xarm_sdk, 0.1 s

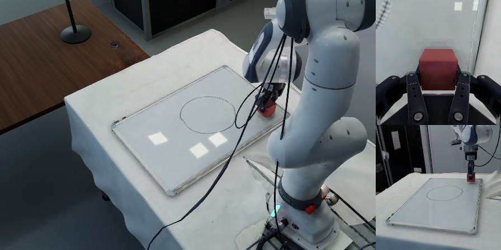R 351 -249 53, 0 1 -100, 0 -100 -1, 51. Camera -286 639 1136, 52 -41 -75, -61 -79 0
arm.set_servo_cartesian([350.9, -248.7, 52.9, -179.7, 0.3, 0.2])
arm.set_gripper_position(491)

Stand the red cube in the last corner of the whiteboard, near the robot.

arm.set_servo_cartesian([351.9, -252.1, 43.0, -179.7, 0.3, 0.3])
arm.set_gripper_position(106)
